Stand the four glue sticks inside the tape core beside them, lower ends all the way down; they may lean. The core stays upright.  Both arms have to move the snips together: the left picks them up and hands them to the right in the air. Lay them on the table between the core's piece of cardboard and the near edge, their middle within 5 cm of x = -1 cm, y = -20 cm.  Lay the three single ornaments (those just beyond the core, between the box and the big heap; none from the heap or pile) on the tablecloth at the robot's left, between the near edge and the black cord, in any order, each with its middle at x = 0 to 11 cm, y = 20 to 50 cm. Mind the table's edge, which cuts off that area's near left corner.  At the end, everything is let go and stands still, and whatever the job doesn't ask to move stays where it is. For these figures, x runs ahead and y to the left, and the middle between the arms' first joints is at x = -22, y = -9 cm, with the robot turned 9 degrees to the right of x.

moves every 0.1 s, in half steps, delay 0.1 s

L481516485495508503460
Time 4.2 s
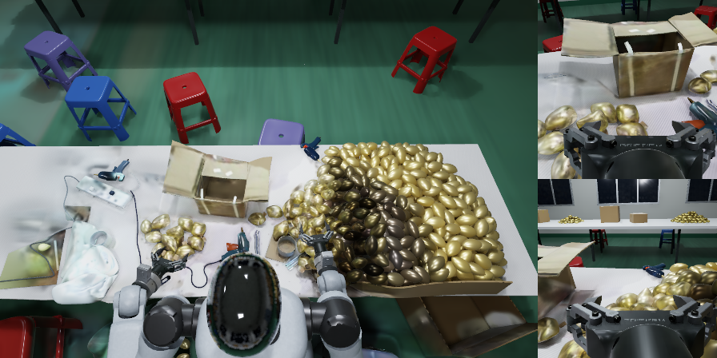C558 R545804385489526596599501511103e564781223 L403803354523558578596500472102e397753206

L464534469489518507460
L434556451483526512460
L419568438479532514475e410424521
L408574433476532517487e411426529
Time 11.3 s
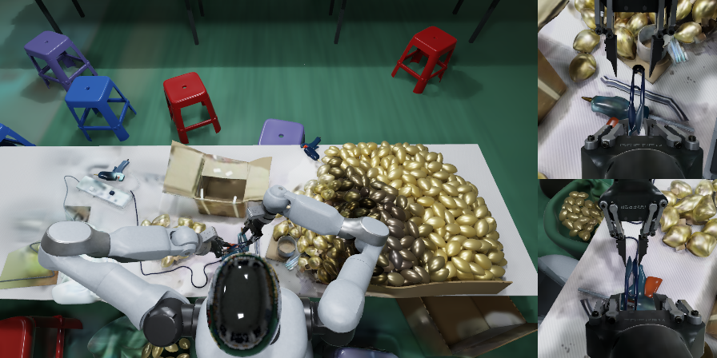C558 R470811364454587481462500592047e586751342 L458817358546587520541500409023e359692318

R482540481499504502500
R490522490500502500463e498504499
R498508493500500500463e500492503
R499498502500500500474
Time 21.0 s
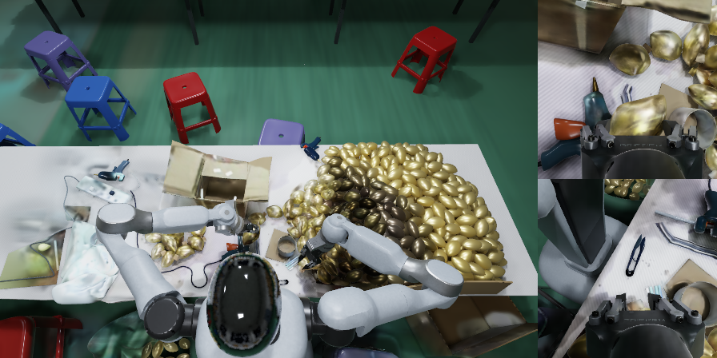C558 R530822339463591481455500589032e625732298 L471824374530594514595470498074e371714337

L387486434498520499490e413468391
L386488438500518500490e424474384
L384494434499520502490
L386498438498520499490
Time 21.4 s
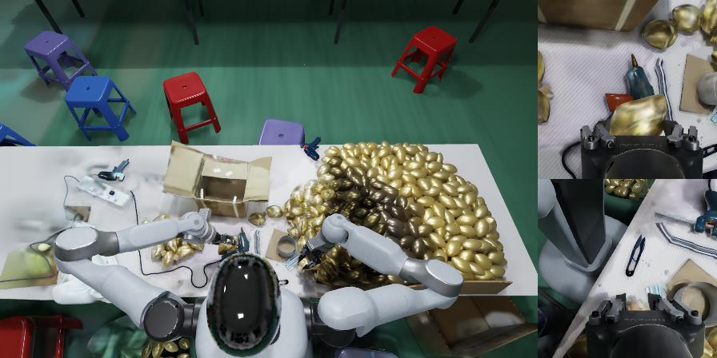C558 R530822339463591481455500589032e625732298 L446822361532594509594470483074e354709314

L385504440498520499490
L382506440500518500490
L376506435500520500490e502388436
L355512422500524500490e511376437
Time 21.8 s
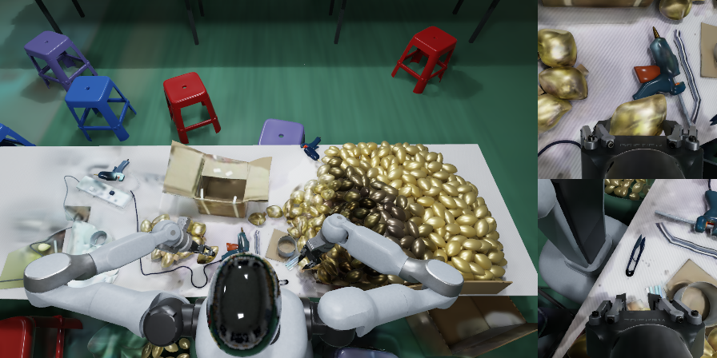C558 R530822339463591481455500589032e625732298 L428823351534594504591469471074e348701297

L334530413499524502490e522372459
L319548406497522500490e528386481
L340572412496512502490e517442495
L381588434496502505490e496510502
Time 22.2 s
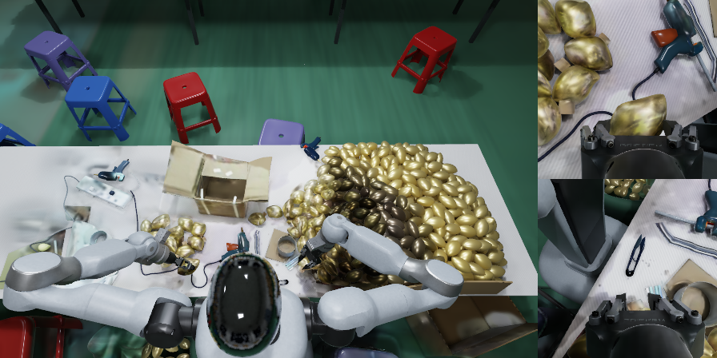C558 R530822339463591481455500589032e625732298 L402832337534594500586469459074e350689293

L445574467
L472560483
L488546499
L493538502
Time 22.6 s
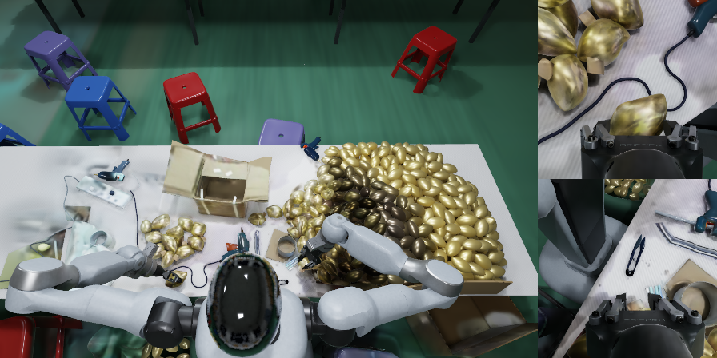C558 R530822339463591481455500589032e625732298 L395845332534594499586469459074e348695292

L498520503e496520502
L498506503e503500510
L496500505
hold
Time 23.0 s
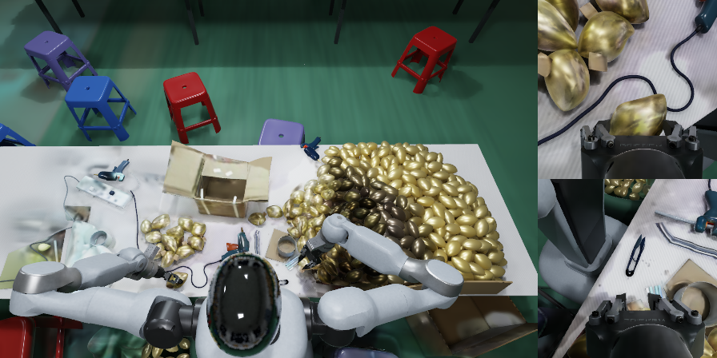C558 R530822339463591481455500589032e625732298 L394848332534594499586469459074e347699292

hold
hold
hold
hold
hold
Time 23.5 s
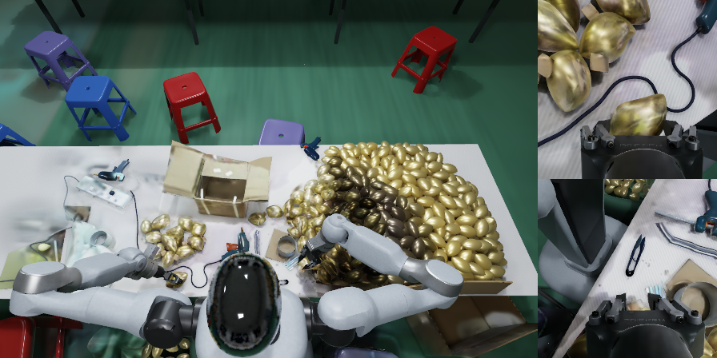C558 R530822339463591481455500589032e625732298 L394848333534594500586469459074e347699292

hold
L500500500500500500522
L500498500500500500522
L500498500500500500519
L501498498500500500506
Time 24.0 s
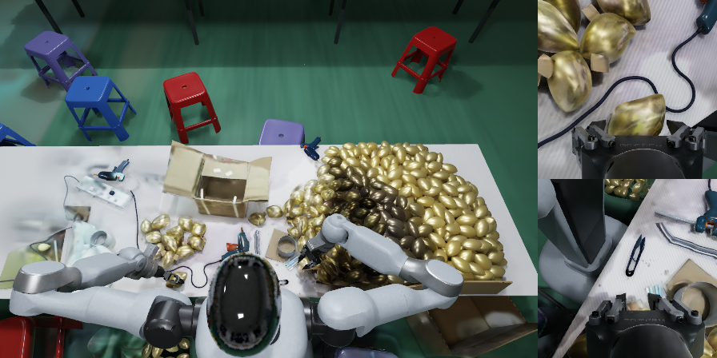C558 R530822339463591481455500589032e625732298 L394848333533594500586469459094e348696293

L498464499e521440535
L493430499e537398544
L510404510
L537394508502498501500
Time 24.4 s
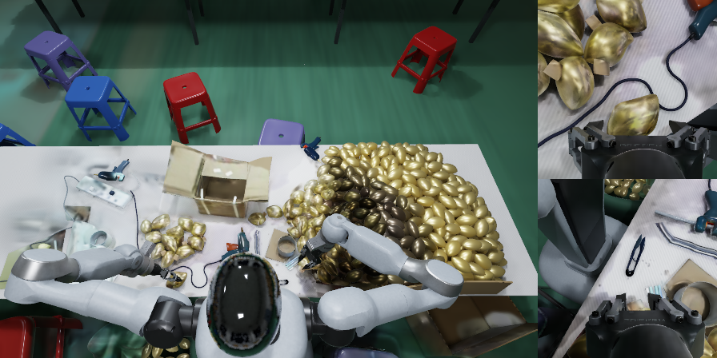C558 R530822339463591481455500589032e625732298 L393836334533594500587470460095e353685297

L587420523504496501500
L620456529504494501500
L642470530506496499500
L638472535507496501500e496530535
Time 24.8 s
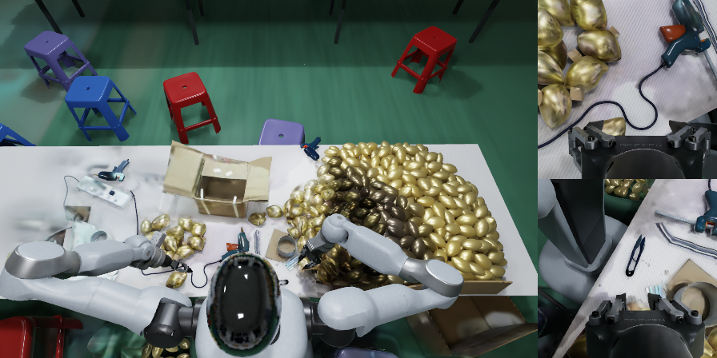C558 R530822339463591481455500589032e625732298 L413824341530595506589474464095e357677300

L635476542510490503505e504534559
L627480552512486507505
L623486564517480508500
L612492578523476510500
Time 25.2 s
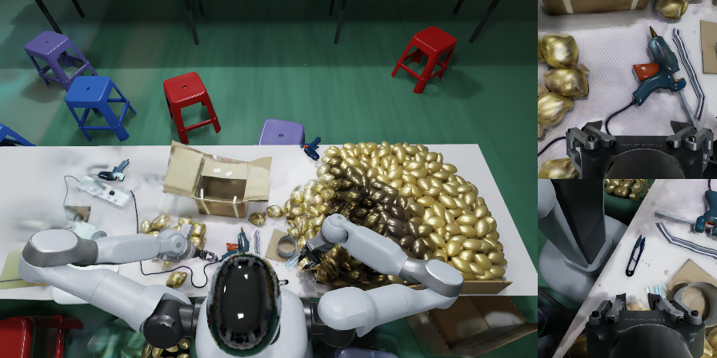C558 R530822339463591481455500589032e625732298 L438820354523595519595482474099e362684316

L605502580521476512500
L602510583521476512500
L598516595520478510500e613558622
L594520597518480509500e606572599
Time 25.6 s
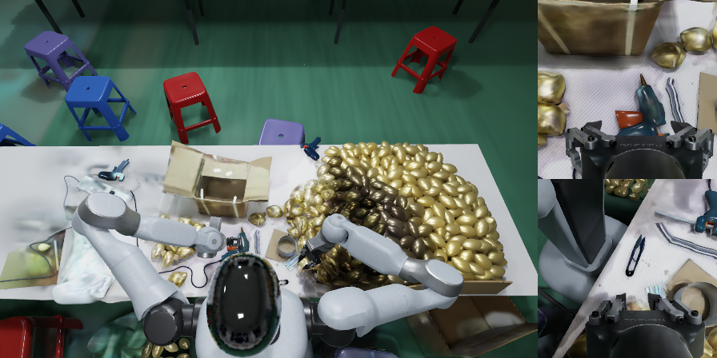C558 R530822339463591481455500589032e625732298 L458821372509592537599494490099e383690343

L592524603517480508500
L593528601515480507500
L576538591512486504500e585578547
L564550574508492503500e560586530
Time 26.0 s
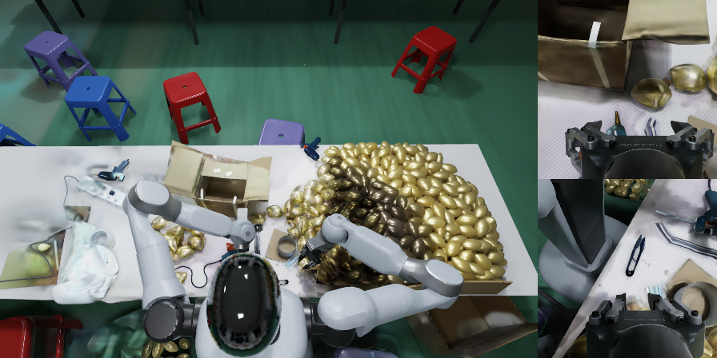C558 R530822339463591481455500589032e625732298 L475826389500588547600499501099e403701358

L537550547503494502500
L529534531
L508518516
L503506505
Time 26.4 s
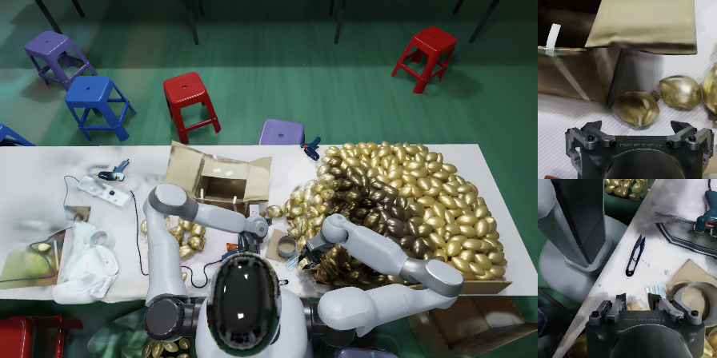C558 R530822339463591481455500589032e625732298 L483835398497587549600500505099e411712361

hold
hold
hold
L501520511500498500500
L500540523500496500500
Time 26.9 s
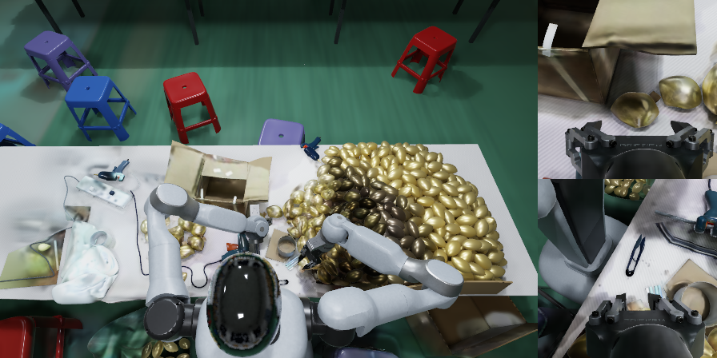C558 R530822339463591481455500589032e625732298 L483835399497587549600500505099e412713362

L496550528500494500500
L494548531
L495544529
L495540526
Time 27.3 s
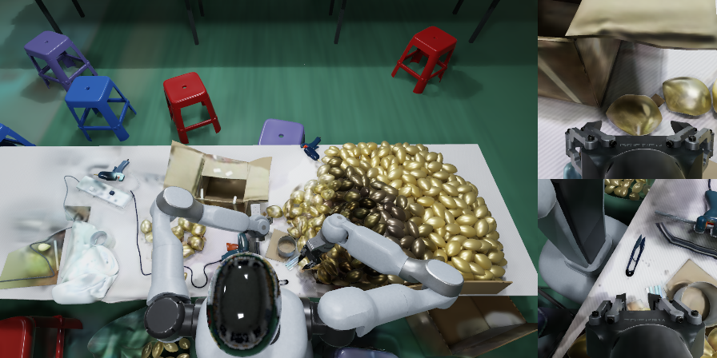C558 R530822339463591481455500589032e625732298 L483846404497587549600500508099e415720362

L495534522
L496528518
L497514510
L498506503
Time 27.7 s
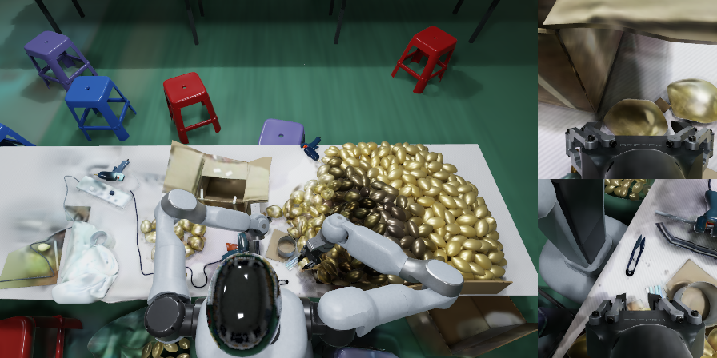C558 R530822339463591481455500589032e625732298 L482851408496587549600500508099e417724362

L500500500500498500460
L501500498499500502460
L501500498500500500460
L500500500500500500460
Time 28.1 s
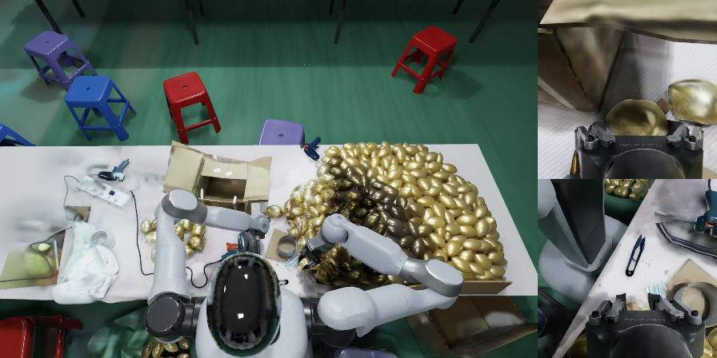C558 R530822339463591481455500589032e625732298 L482851408496587549600500508084e417724362

L498500499500500500460
L498500499500500500460
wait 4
L491470485
L484442469
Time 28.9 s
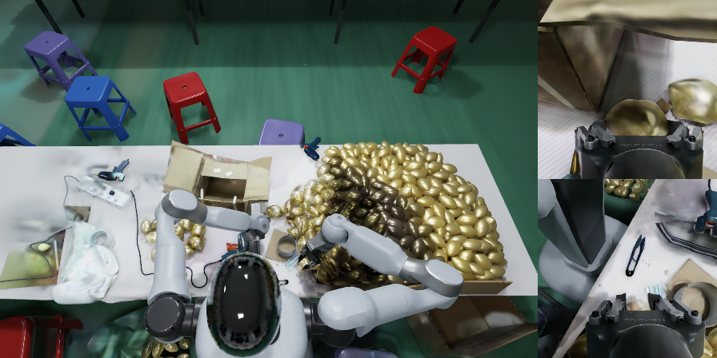C558 R530822339463591481455500589032e625732298 L482850407496587548600500508084e416723362

L473418443
L465410419498504499490
L450424399498508499490
L440440389498510499490
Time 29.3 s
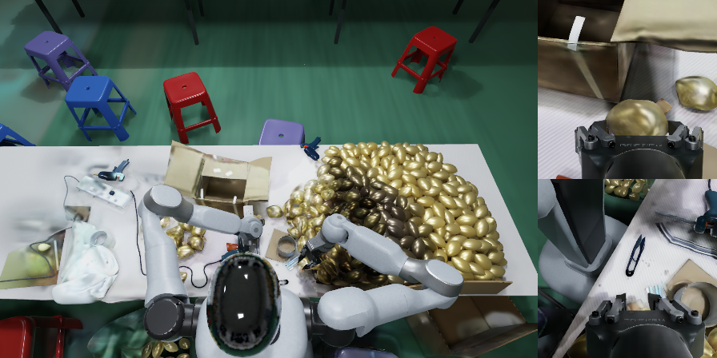C558 R530822339463591481455500589032e625732298 L473832394497587550600500507084e403710358

L429456383497510500490
L426456391499510502490
L412466398497508500490e400472436
L403472406498508499490e385478417
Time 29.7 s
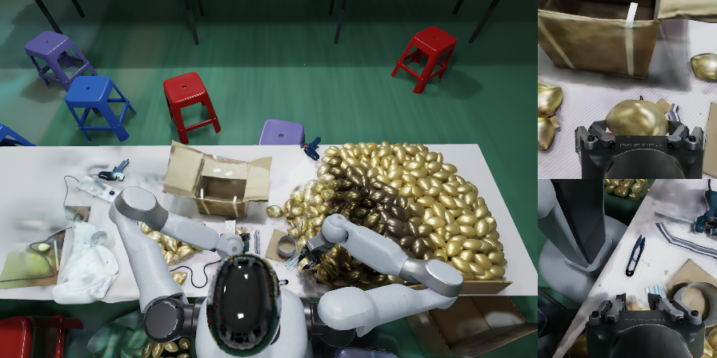C558 R530822339463591481455500589032e625732298 L456824373499587549600500501084e385701348

L389486415497506500490
L388492422497508500490
L380498436
L376504441498504499490e376502285
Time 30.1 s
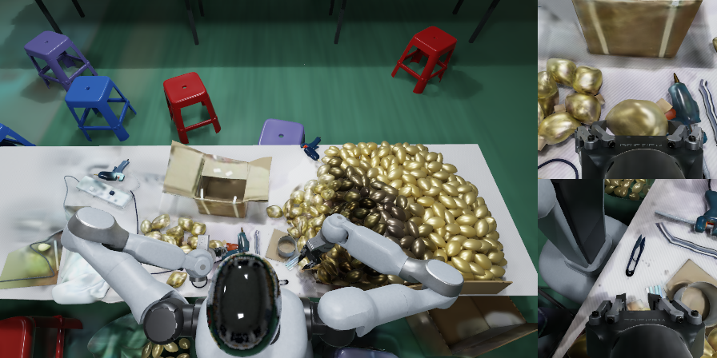C558 R530822339463591481455500589032e625732298 L431822358501587549600501496084e363695324

L375506445e421464306
L378508445498500499490
L362504449499504502490e549350477
L336504447499504504490e559362493
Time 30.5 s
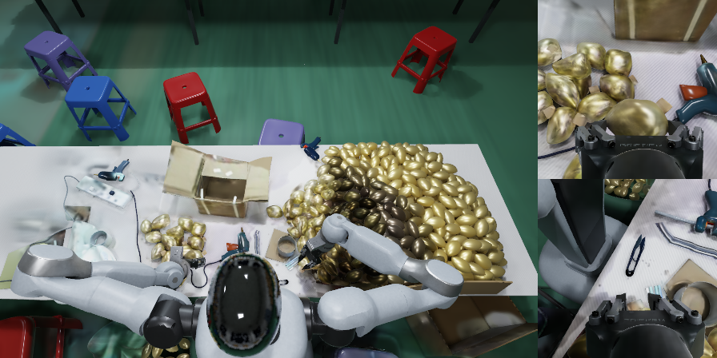C558 R530822339463591481455500589032e625732298 L410823348506587548600497492084e354684301

L334506448501502506490e548406500
L348512451
L368536454499502504490
L375556455
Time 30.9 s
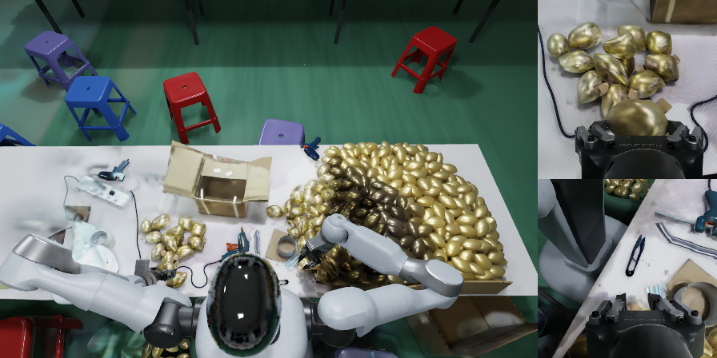C558 R530822339463591481455500589032e625732298 L385826339506587548599498490084e360671300

L403580459
L423592465e449588465
L452576480e457578461
L465558490
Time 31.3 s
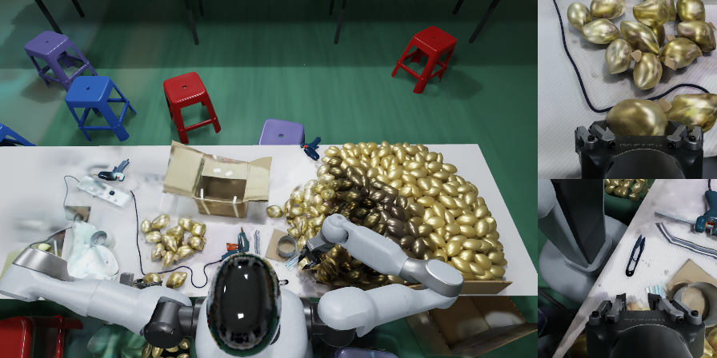C558 R530822339463591481455500589032e625732298 L368844329506588547599499490084e352685296

L480544502
L490538503
L493520502
L495506503
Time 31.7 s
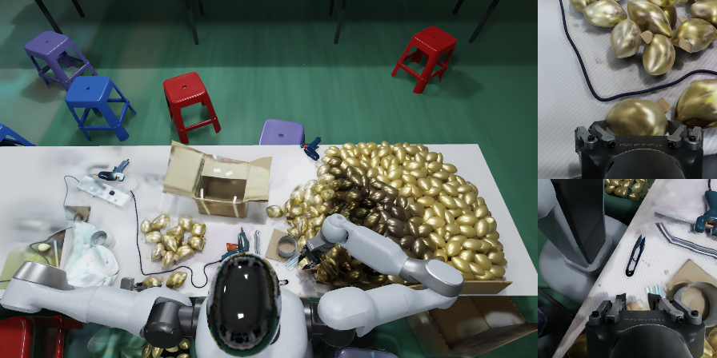C558 R530822339463591481455500589032e625732298 L366851329505588548599499490084e349693292

L495500503
hold
hold
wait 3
L500500500500502500519
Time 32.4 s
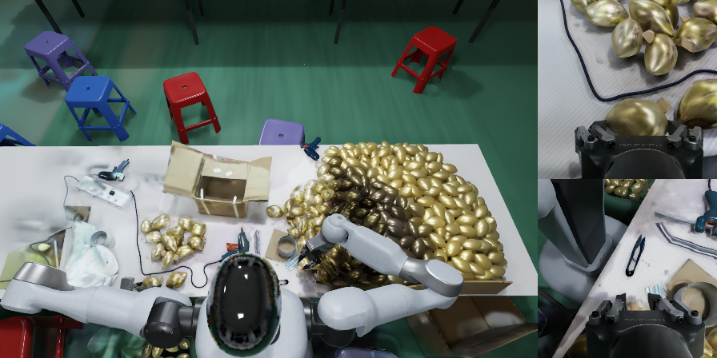C558 R530822339463591481455500589032e625732298 L365851330505587548599500490084e349693292

L500500500500502500519
L498498499500500500516
L500498500500500500505
L501466493
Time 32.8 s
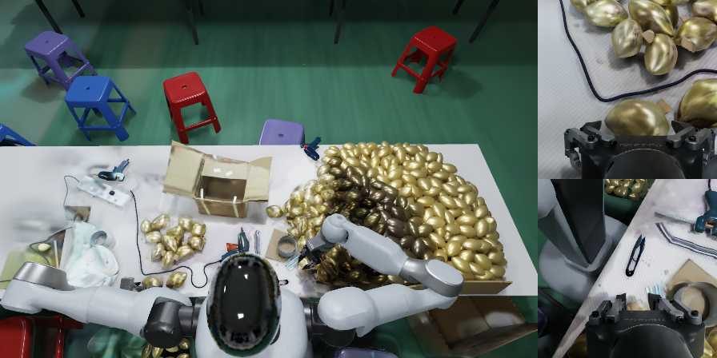C558 R530822339463591481455500589032e625732298 L365851330505588548599500489102e350690294

L500434487
L521406493500498500500
L544392502500496497500
L587416528499492494500e539422493
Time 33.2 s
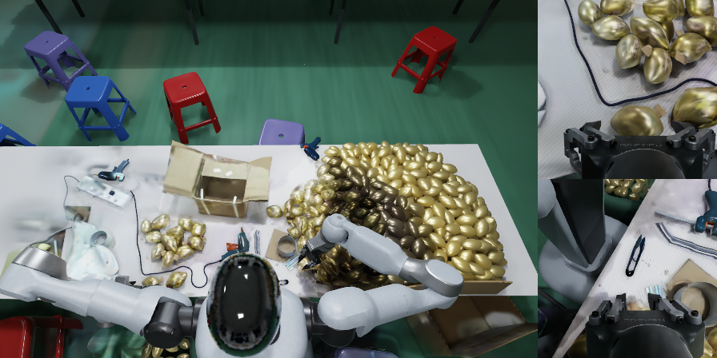C558 R530822339463591481455500589032e625732298 L367833329504588548600500491102e355678297

L613448551499488494500e515462474
L633460564502488491500
L627460565501488493500
L629466566501486493495
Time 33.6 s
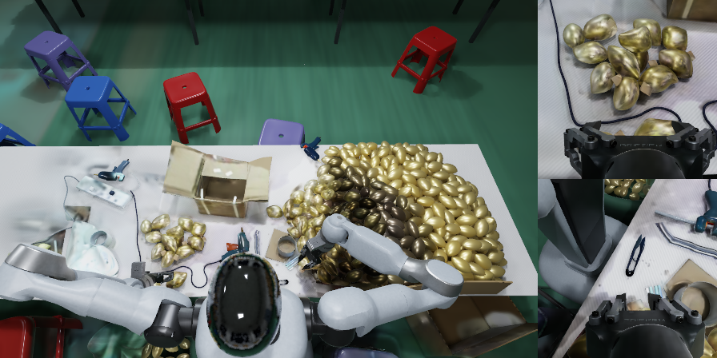C558 R530822339463591481455500589032e625732298 L388825340501588547600499501102e357674294

L632470568502484491495
L632476568500480490500
L630480572500476490500
L628486573500472487500
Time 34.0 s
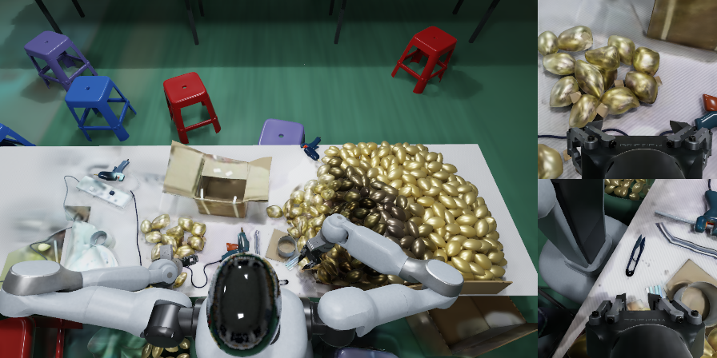C558 R530822339463591481455500589032e625732298 L413821353497589545599495516097e351705287

L623488579501466486500e584936442
L638488593501462486500e623826574
L658490597501464486500e591618730
L653494590499470489500e570456799
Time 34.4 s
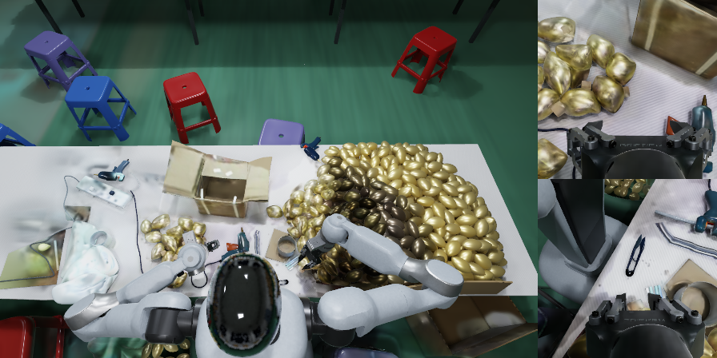C558 R530822339463591481455500589032e625732298 L436820365496590543592486538097e359755291

L634500588498466496500e585384809
L635504594498464499500e621382786
L629506602499462502500e647394746
L620506603502466504500e657424682
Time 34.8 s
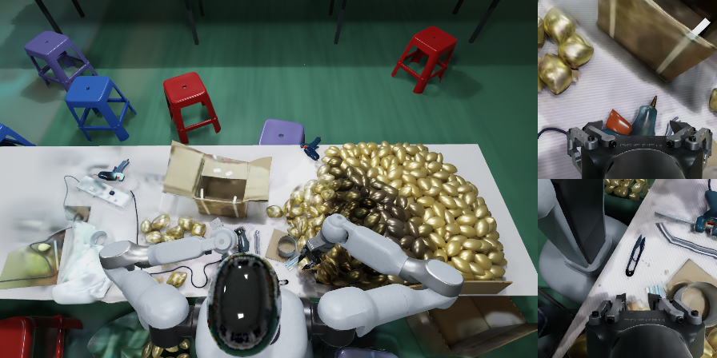C558 R530822339463591481455500589032e625732298 L464822377494592538580482557097e376749331

L606508591504474501500
L603518566498476496500
L609516565498476496500e627504552
L610514574501476496500e629504540
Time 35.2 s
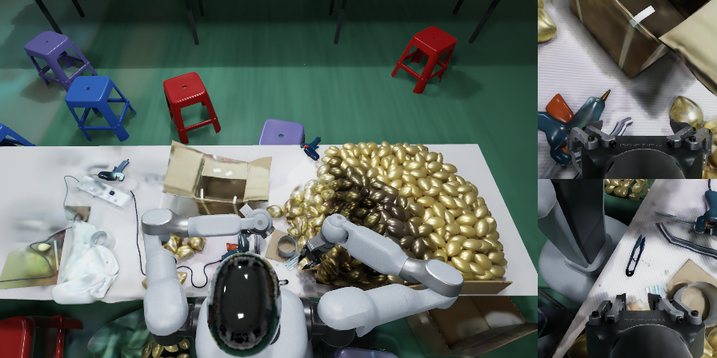C558 R530822339463591481455500589032e625732298 L488824392489593536569481569097e405744353

L607518574499476494500
L576534575498482496500
L545548576498486499500
L510548559499490502500
